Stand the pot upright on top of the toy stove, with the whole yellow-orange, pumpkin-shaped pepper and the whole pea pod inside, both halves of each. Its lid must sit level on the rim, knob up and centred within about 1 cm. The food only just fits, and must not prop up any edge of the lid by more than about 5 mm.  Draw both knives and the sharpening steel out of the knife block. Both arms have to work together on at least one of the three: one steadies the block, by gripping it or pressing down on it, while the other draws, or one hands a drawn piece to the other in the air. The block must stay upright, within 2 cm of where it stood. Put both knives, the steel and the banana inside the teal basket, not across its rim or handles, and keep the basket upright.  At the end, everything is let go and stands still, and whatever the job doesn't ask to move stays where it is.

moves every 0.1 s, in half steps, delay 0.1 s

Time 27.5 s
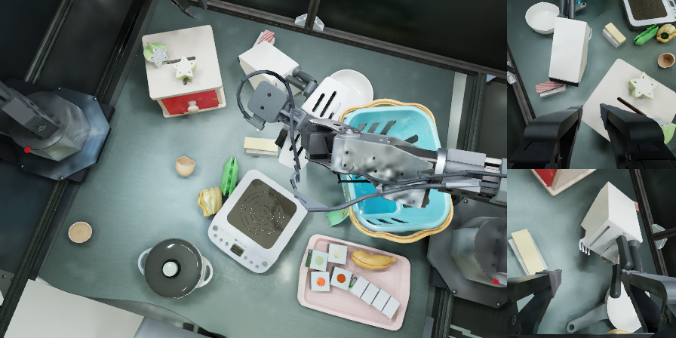C577 R524642314484581557449542425062 L477636358541582460569500572021

R516474555466528512500
R514484554464528511500
R509502547464526508500
R508510546464526508500
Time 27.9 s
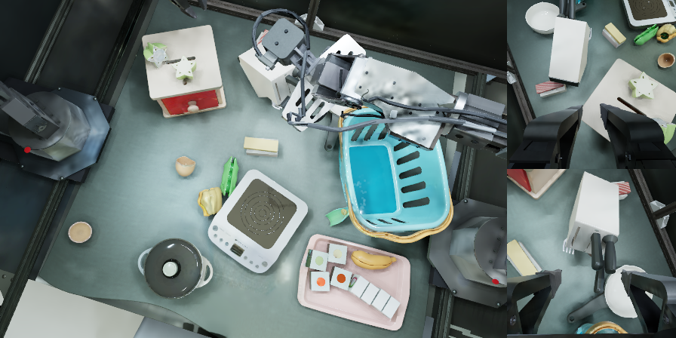C577 R528638322487590541434523428062 L477636358541582460569500572021

R505518539466526509500
R503522535466526509500
R500522530466526509500
R496524525466524509500
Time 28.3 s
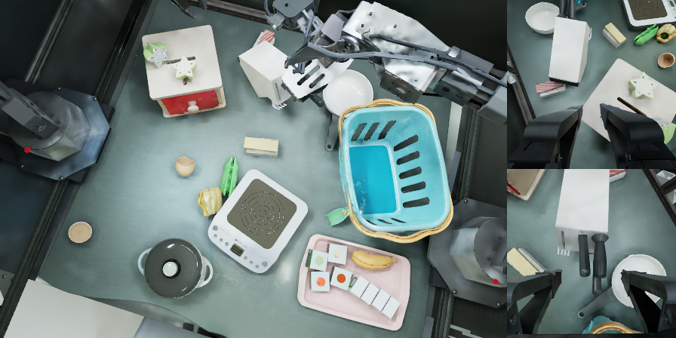C577 R529641326489597523422506437062 L477636358541582460569500572021

R495524519471520508500
R493528515477516507500
R492530514486510505500
R490526513495506504500
